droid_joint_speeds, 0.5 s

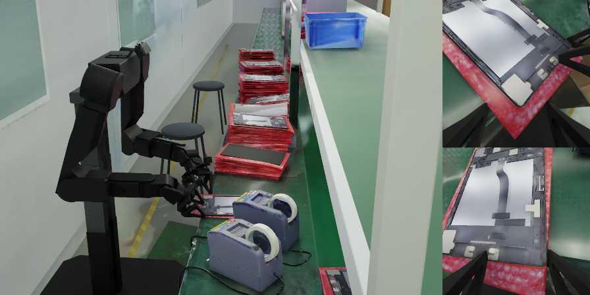R joints 18 5 5 -107 -17 6 41, 320 -144 21, 71 29 -65, 18 -96 -23, 70. L joints -6 -10 -26 100 21 -15 -45, 309 -2 21, 44 -63 -64, -67 -70 24, 70. Camera 544 -1771 857, -9 94 -34, 100 9 0

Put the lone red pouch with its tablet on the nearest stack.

[0.05, -0.01, -0.02, -0.03, 0.03, -0.03, -0.03, 0.30, -0.01, -0.07, 0.02, 0.03, 0.05, -0.04, 0.00, 0.30]
